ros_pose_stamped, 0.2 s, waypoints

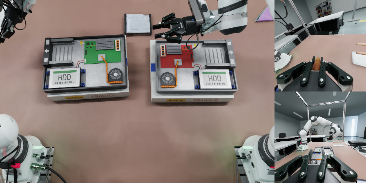R 446 -56 301, -17 98 -5, 99 17 -1, 39. L 488 646 199, -53 65 -55, 85 46 -28, 24. Camera -95 19 1042, 35 0 -94, 0 -100 0
right_pose: {position: {x: 0.4461, y: -0.0556, z: 0.3006}, orientation: {x: -0.467, y: -0.553, z: -0.443, w: 0.530}}
right_gripper: {position: 0.0395}
left_pose: {position: {x: 0.4877, y: 0.6457, z: 0.1986}, orientation: {x: -0.505, y: -0.721, z: -0.129, w: 0.457}}
left_gripper: {position: 0.0238}

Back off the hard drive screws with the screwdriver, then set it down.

right_pose: {position: {x: 0.4462, y: -0.0556, z: 0.3008}, orientation: {x: -0.467, y: -0.552, z: -0.443, w: 0.529}}
right_gripper: {position: 0.0399}
left_pose: {position: {x: 0.5118, y: 0.6557, z: 0.1631}, orientation: {x: -0.455, y: -0.702, z: -0.170, w: 0.521}}
left_gripper: {position: 0.0000}
